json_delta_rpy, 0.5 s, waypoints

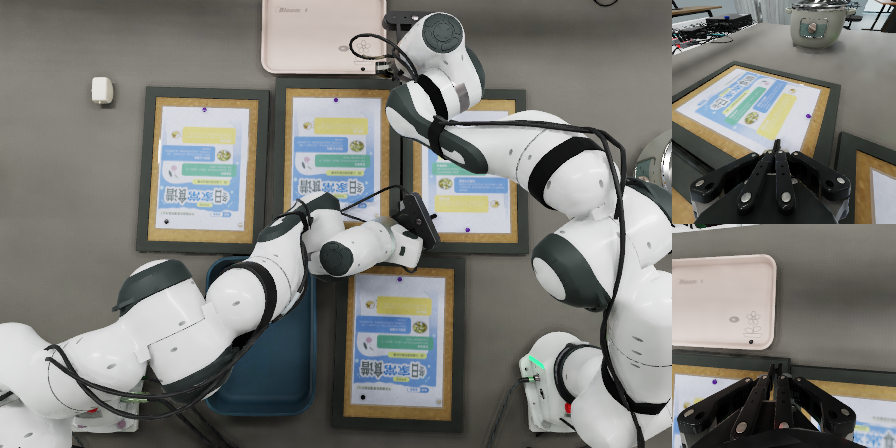R 665 -148 76, 17 10 -98, 3 -99 -10, 9. L 337 -230 27, 30 -65 -70, -91 -42 0, 0. Camera 209 -1 1267, 9 0 -100, 0 -100 0

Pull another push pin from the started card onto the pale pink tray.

{"right": {"position": {"x": 73.8, "y": 73.5, "z": 2.6}, "rotation": {"roll": 6.1, "pitch": -8.5, "yaw": -2.1}, "grip": 0.00}, "left": {"position": {"x": -1.0, "y": 2.9, "z": -6.9}, "rotation": {"roll": 0.8, "pitch": 0.2, "yaw": -0.1}}}
